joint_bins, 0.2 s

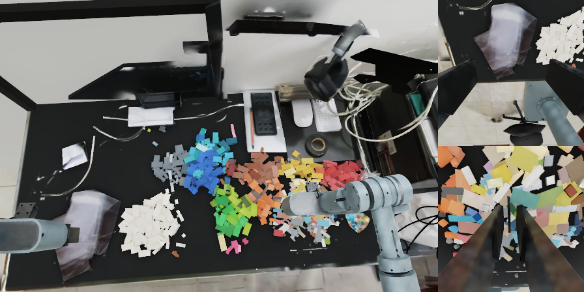R joints 165 -102 -92 -64 -9 96 7, 505 -170 16, 4 0 -100, -1 -100 0, 15. L joints -150 -88 104 -113 -8 131 -17, 457 404 192, 2 -1 -100, -1 -100 1, 88. Camera 432 72 810, 31 -3 -95, -5 -100 1

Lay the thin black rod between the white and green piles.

128 128 129 128 129 128 126 0 128 128 128 128 128 128 128 253
